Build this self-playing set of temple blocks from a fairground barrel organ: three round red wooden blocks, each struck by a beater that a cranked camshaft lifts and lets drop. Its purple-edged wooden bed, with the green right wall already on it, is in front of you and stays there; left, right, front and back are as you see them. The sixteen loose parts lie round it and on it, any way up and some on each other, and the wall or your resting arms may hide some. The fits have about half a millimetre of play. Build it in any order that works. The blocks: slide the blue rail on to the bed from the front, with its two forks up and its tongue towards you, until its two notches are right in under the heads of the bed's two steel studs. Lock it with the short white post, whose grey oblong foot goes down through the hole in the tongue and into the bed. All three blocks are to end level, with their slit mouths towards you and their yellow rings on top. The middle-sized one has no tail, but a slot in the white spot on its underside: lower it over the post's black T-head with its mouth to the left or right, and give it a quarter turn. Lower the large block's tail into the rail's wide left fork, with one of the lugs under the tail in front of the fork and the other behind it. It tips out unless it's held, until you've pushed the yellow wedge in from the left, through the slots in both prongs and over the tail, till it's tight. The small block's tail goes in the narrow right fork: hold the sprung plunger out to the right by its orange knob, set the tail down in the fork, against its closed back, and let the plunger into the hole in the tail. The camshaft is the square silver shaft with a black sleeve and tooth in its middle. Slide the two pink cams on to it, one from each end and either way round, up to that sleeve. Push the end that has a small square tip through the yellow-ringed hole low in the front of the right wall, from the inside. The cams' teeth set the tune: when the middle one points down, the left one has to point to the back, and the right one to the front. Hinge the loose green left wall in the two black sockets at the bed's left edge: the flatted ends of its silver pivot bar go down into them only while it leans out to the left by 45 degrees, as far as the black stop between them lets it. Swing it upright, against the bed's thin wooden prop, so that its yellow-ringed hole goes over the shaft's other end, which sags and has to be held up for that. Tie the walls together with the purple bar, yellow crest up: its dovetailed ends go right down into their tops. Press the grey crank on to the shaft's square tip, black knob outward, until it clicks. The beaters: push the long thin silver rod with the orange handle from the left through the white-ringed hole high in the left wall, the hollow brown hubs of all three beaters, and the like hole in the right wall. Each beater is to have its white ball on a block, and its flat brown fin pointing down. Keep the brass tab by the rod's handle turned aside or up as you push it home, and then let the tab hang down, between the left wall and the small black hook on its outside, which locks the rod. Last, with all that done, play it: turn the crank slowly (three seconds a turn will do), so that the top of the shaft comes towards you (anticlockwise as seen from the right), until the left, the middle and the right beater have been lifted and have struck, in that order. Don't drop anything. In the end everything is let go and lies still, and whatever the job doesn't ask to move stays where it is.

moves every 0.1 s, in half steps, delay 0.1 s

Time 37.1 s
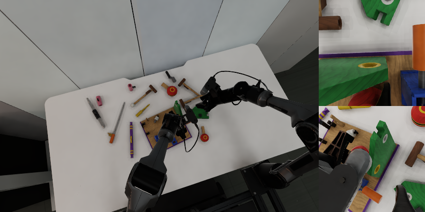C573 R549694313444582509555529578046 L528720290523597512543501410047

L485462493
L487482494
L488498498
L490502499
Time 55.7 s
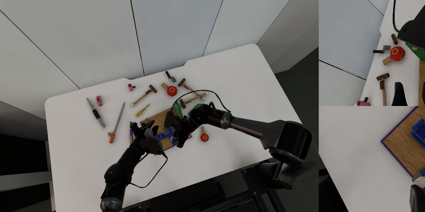C573 R519695270467591475523534591018 L497668282544544578552559438022

R541524429503454484490
R542518421500452487490
R530510443499468491490
R525510458501468496490
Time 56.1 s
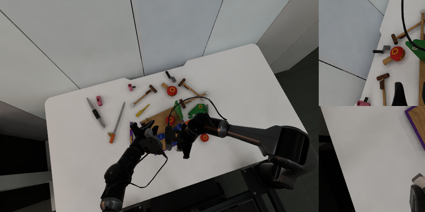C573 R524699259481594470500531595018 L497668282544544578552559438022

R520510467505464498490
R516514478508456501490
R515518486511454499490
R511522499513454500490
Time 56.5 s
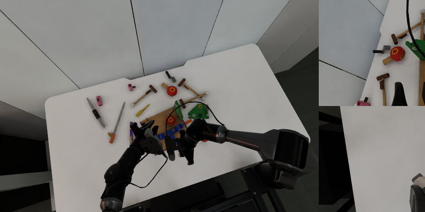C573 R527700254487594470480528594018 L497668282544544578552559438022

R503524510516454501490
R497524520518454504490
R494524523518454504490
R490524530517454506490
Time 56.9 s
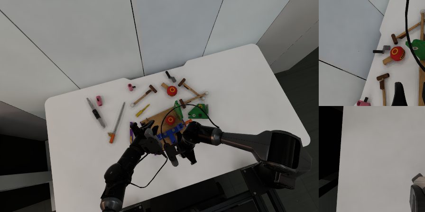C573 R527705254494597475456520588018 L497668282544544578552559438022

R487522533519454506490
R486522535519454506490
R485522537521454505490
R483522538521454505490
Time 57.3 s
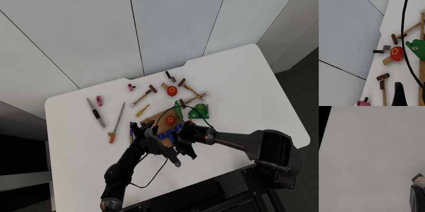C573 R526709259498598482434512574018 L497668282544544578552559438022

R483522538520456505490
R487514527513470505490
R487512525512472502490
R488512523512474502490
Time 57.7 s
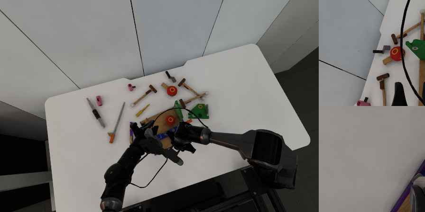C573 R524712264499599490419505558018 L497668282544544578552559438022

R485512525512474502490
R490508518509482503490
R490506516508484503490
R490506516508484503490
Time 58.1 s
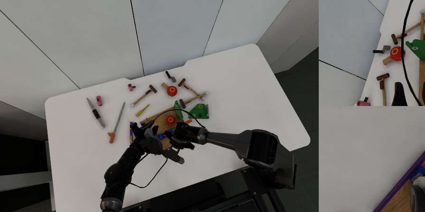C573 R523714266500600494412502547018 L497668282544544578552559438022

R490508518508482501490
R489508520510480501490
R490506518508482503490
R492504512506490502490
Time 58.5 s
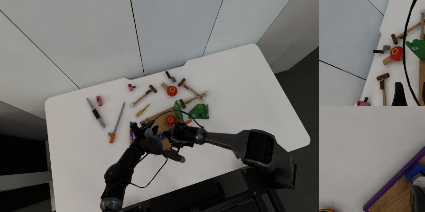C573 R523715269500600498407501537018 L497668282544544578552559438022

R493502508
R494500506
R494498504
R494498504
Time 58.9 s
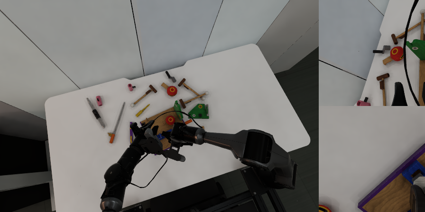C573 R522716269500600499406500534018 L497668282544544578552559438022

R497498503
R497498503
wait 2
R497504501
R497508501502500501490
R497508501
R498506499
hold
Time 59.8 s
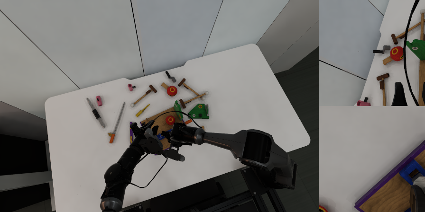C573 R521717270499600500406499534018 L497668282544544578552559438022

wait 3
R500502500
R500504500
R500508500
R500510500
R500510500
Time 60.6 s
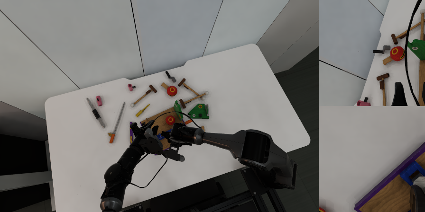C573 R521718270499600501406499534018 L497668282544544578552559438022

R500512500
R503514499
R503514499
R500518500
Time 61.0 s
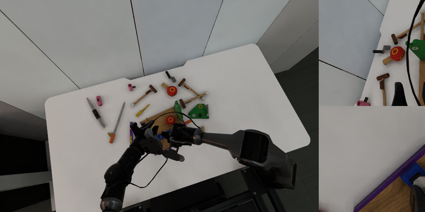C573 R521719270499600501406499534018 L497668282544544578552559438022

R503524499
R501522498
R500526500
R500532500
R500500500
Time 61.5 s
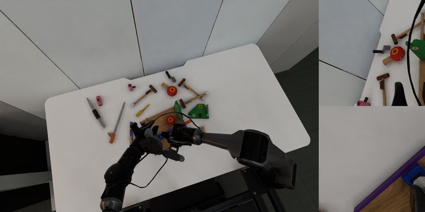C573 R521720270500600500406500534018 L497668282544544578552559438022

R500500500
R500496500
R497494501
R500494500500500500525
R500494500500500500525
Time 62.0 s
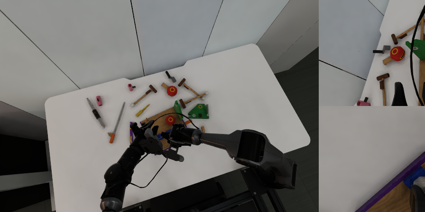C573 R521722270500600500406500534020 L497668282544544578552559438022

R500494500500500500519
R497494501
R497496501
R498496499
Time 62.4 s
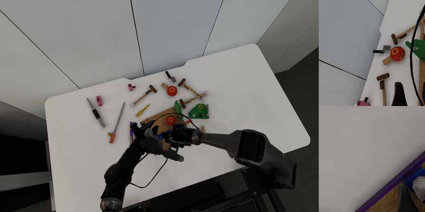C573 R521722270500600501406499534041 L497668282544544578552559438022

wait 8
R502484501
R502466501
R504448499500502500500
R506438500500506500500
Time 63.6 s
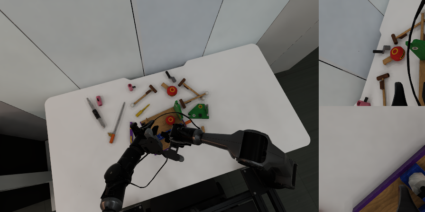C573 R521718270499600501406499534041 L497668282544544578552559438022

R517440499496518501500
R527444501494530500500
R536450500492540499500
R546456501491546497500
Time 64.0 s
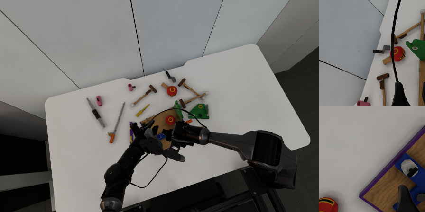C573 R522707270497600501409497542041 L497668282544544578552559438022

R550458509492550497500
R550456515492550499500
R548454533495548502500
R545454549499546504500
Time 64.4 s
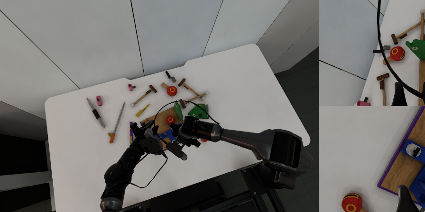C573 R528698272497600500423497563041 L497668282544544578552559438022

R535470539499534502500
R533472547501528503500 L504512506496496501540
R534474556504526501500 L507524511489492501540
R537470565506526502500 L510532514485490499527
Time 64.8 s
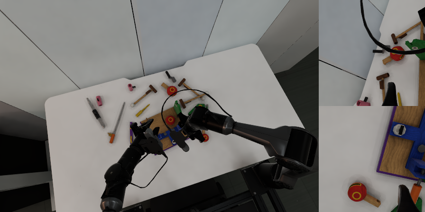C573 R532691280493600502437494577041 L498668282544544578552558438046

R539468572509526503500 L514540515481486500508
R535464577513524505500 L519546517477484499500
R534462579513522505500 L522550516475482498500
R536462580513520505500 L524554510475482500500
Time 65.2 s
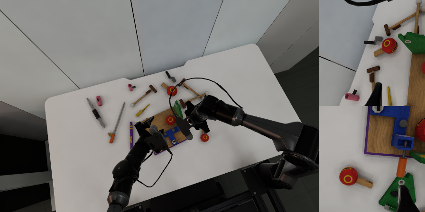C573 R538686291492599508448489585041 L500675284538553576556552435063

R541462579513520505500 L526558505472482501500
R541462579515520505500 L528560499472484503500
R544462576516520503500 L528560493472486503500
R546462575516520503500 L529558489472486503500
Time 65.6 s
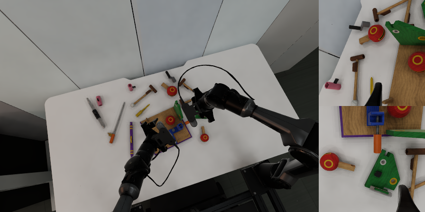C573 R543680303490598517457481588041 L504685283531565570561543433063

R548462576514520503500 L530558485472484503500
R535474552510514501500 L537562479468484506500
R520486528504508501500 L541568472466484507500
R509496511 L534556476472486507500
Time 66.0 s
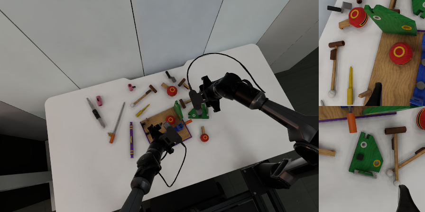C573 R550674313490597524466474590041 L510695280524576560565534432063

R504500506 L538554475472486507500
R501500503 L547554474470486507500
R501500503 L546546476473488506500
L555544476473488506500
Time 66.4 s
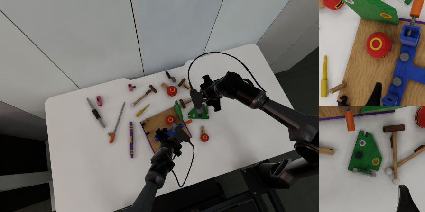C573 R550674314491596525467474590041 L516704275516586549569525432063

L562544479473490506500
L567542478475490506500
L575536485478490503500
L578530493478492501500
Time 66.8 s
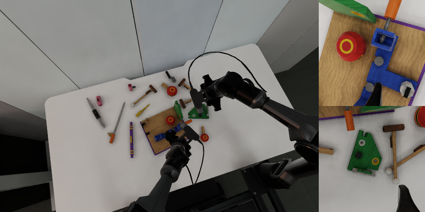C573 R550674314491596525467474591041 L526710272511592537572518433063

L583528499480490497500
L585524504482492496500
L587522504485494495500
L583518505487496494500
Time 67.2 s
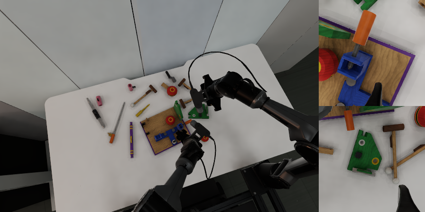C573 R550674314491596525467474591041 L539714273511595529577511437063

L559512501491498495500
L549510498491500497500
L544510496492500497500
L544510496492502497500
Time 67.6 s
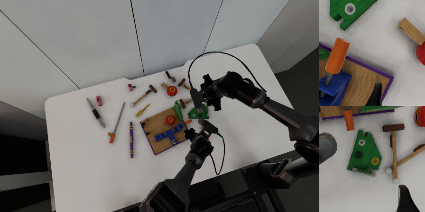C573 R550674314491596525467474591041 L549717274513596525579505438063

L540510495492502497500
L534508495494502498500
L527506494494502498500
L525506496
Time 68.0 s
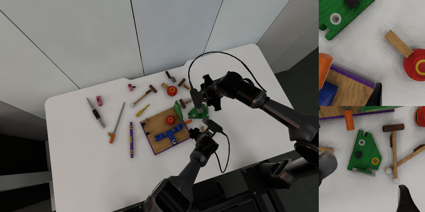C573 R550674314491596525467474591041 L555718274515596522579502439063

L523504495496502499500
L523504493496502499500
L523504493
L517504493
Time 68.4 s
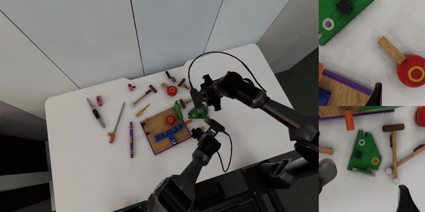C573 R550674314491596525467474591041 L558718274515596521579501439063

L510504495
L508504494
L508502496
L506500496
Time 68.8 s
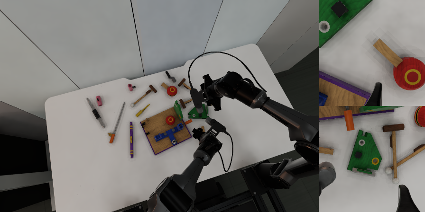C573 R550674314491596525467473591041 L559719274516597521579501438063

L506500494
L506502496
L503500497
hold
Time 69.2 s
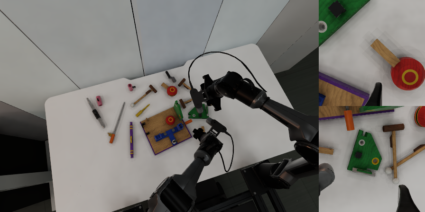C573 R550674314491596525467473591041 L559719273516597520579500438063

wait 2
L501506503
L503512503
L503514503
L505514504
L506514506
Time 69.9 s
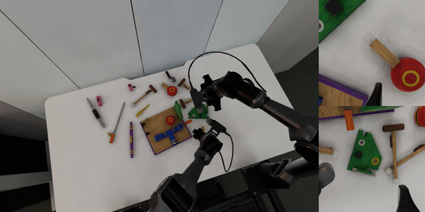C573 R550674314491596525467474591041 L559721273515597519579500438063

L508512507
L508512507
L508514509
L508512509
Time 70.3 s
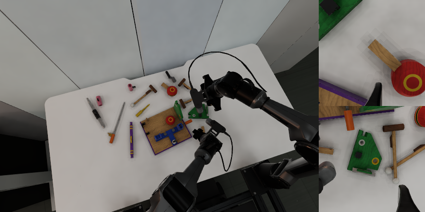C573 R550674314491596525467474591041 L560723273514597519578500438063

L509514510
L508514509
L508514509
L508514509
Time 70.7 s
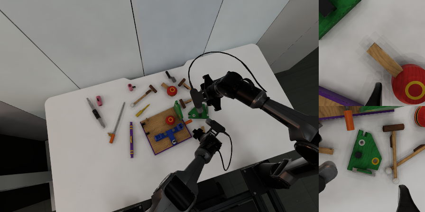C573 R550674314491596525467474591041 L560726274514597519578500438063

L509514510
L508514509
L506508508
L506502506
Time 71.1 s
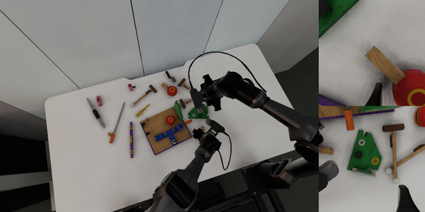C573 R550674314491596525467474591041 L561728274514597519578500438063

L506498506
L504498506
L504498506
L504498506
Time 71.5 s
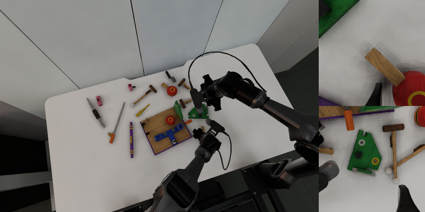C573 R550674314491596525467474591041 L561729275515597519578500438063

L503500503
hold
hold
hold
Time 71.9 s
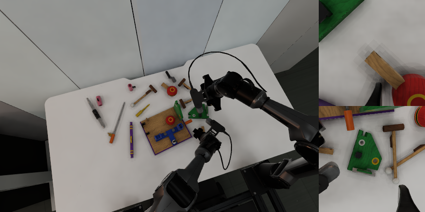C573 R550674314491596525467474591041 L562728275516597520578500438063

hold
L498500499500500500460
L498500499500500500460
L498500499500500500460
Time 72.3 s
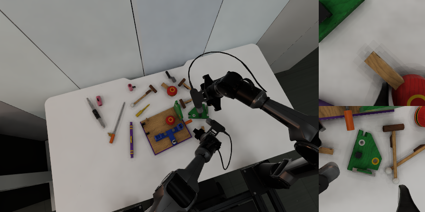C573 R550674314491596525467474591041 L562728275516597520578500438046

L498500499500500500460
L498500499500500500460
L498500499500500500460
hold
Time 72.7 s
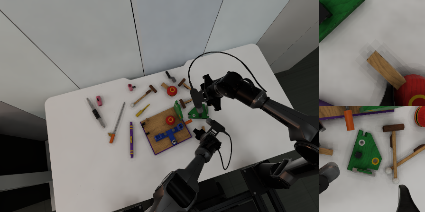C573 R550674314491596525467474591041 L562728275516597520578500438041

hold
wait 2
L498490499
L500478500
L496460501
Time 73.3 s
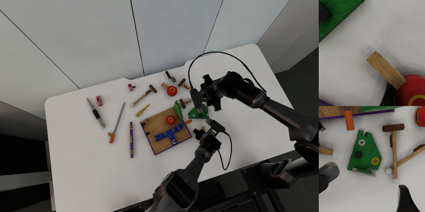C573 R550674314491596525467474591041 L562728275516597520578500438041

L490440503500498500490
L463422509501486498490
L439416511498476499490
L417432514498468499490
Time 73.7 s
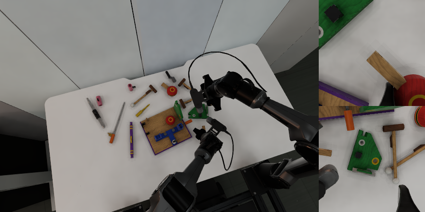C573 R550674314491596525467474591041 L559720275516597521580500440041

L413450513498466499490
L421464509498470499490
L449476506500480500490
L460484505502484501490
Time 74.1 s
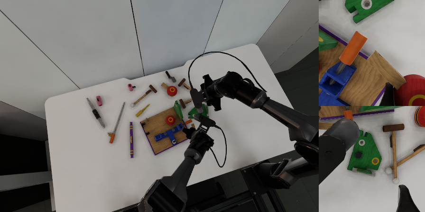C573 R550674314491596525467474591041 L546712276512597521589499454041

L462492506503484499490
L465496505503484499490
L468494508503486499490
L474492508503488499490
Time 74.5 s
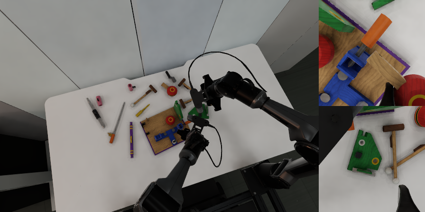C573 R550674314491596525467474591041 L541712275510597522592499461041

L480492510503490497490
L482492509503492497490
L482492509503492499490
L482492509503492499490
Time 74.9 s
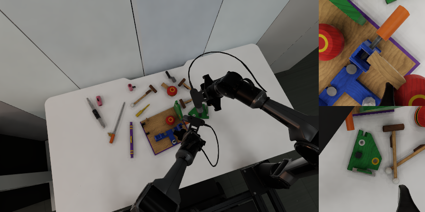C573 R550674314491596525467474591041 L537713275509597522594499466041

L485492507503492499490
L491490508503494499490
L495490509
L497490508
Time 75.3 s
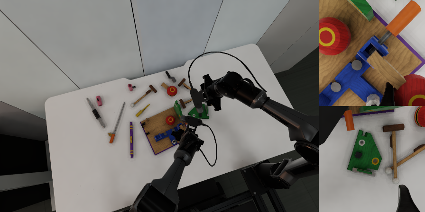C573 R550674314491596525467474591041 L535713275508597522595499469041

L497490508
L499490508
L499492508
L500494506
L501496504
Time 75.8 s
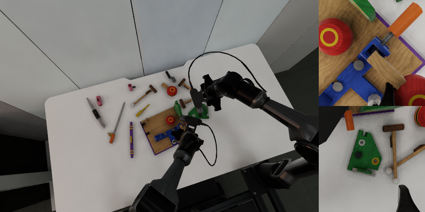C573 R550674314491596525467474591041 L535712276508597523595499469041

L501496503
L503496503
hold
hold
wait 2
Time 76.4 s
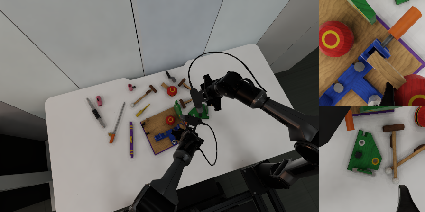C573 R550674314491596525467474591041 L535712276509597523595499470041

hold
R497504497497508503488
R494510492491516508488
R493516485485528514494
R492522480480536516500
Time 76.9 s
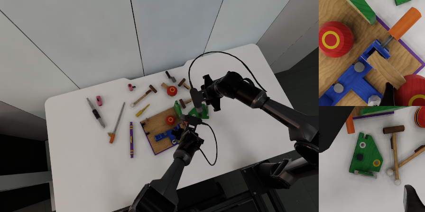C573 R550674313489597523472475592030 L535712277509597524595499470041

R493528478476540515500
R493532478476542515500
R491532478474544514500
R490534480474544514500
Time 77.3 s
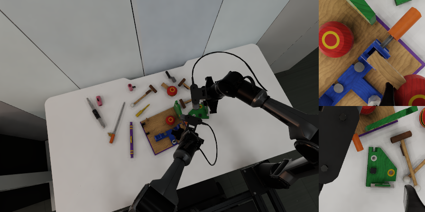C573 R548676310485598515494484599030 L535712277509597524595499470041

R489532482474544514500
R489530482474544514500
R489528483475544512500
R489526483475544512500
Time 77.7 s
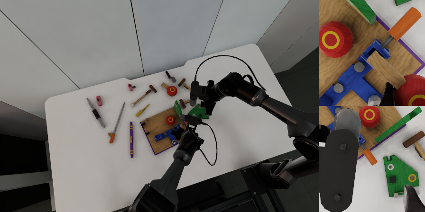C573 R547680307480598505519499598030 L535712277509597524595499470041

R488526485475544512500
R490526486475544511500
R490526486473544510500
R490524486473544510500
